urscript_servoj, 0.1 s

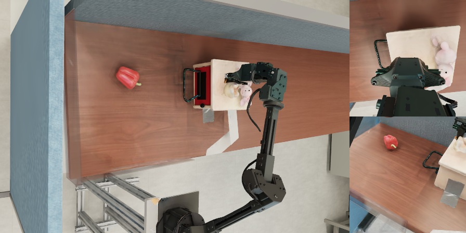R joints -16 36 -33 1 85 -12, 426 -118 138, 1 -1 -100, -8 -100 1, 25. Camera 356 493 762, -5 -55 -83, 1 -83 55
servoj([-0.2822, 0.6226, -0.5686, 0.0235, 1.4754, -0.2098])
rq_move(134)

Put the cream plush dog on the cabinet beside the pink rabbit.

servoj([-0.2858, 0.6368, -0.5467, 0.0254, 1.4383, -0.2190])
rq_move(255)
